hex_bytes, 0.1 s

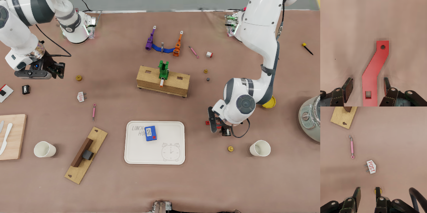R -473 787 427, 0 100 0, -100 0 0, 26. L 301 1039 254, 0 100 0, -9 0 100, 53. Camera 1050, -2 94 33, 100 2 0

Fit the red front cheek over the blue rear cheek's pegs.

800800800800800800B077FC7FB80C8008008006B8
